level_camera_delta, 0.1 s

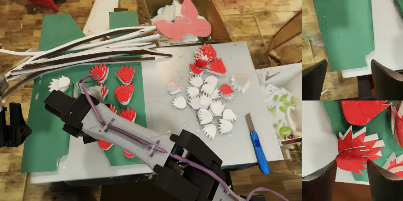R -156 651 135, -7 98 20, 97 2 23, 43. L -354 523 125, 5 85 53, 100 0 -8, 63. Camera 700, 0 93 37, 100 0 0

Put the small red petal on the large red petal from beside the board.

R501507499502500499497 L500500500500500500501
